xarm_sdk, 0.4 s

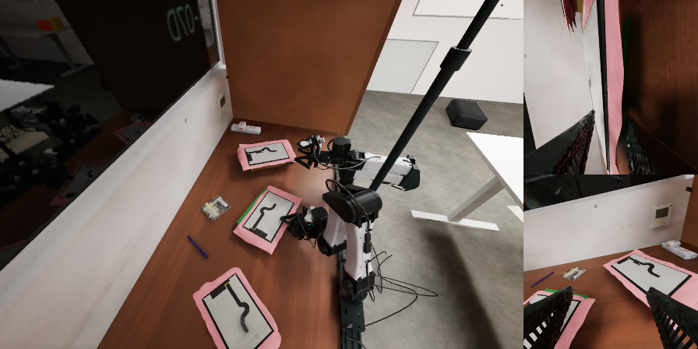R 243 -259 196, 99 -6 -10, -8 -98 -18, 90. L 261 15 40, 85 -35 -39, -36 15 -92, 34. Camera 257 492 835, 15 -67 -73, -98 -21 0
right.set_servo_cartesian([243.2, -259.3, 196.1, -118.7, -78.0, -65.4])
right.set_gripper_position(850)
left.set_servo_cartesian([261.2, 15.5, 40.1, -112.7, 0.0, -112.4])
left.set_gripper_position(320)

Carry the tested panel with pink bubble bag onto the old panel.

left.set_servo_cartesian([262.4, 15.8, 47.3, -112.7, -0.8, -112.9])
left.set_gripper_position(0)
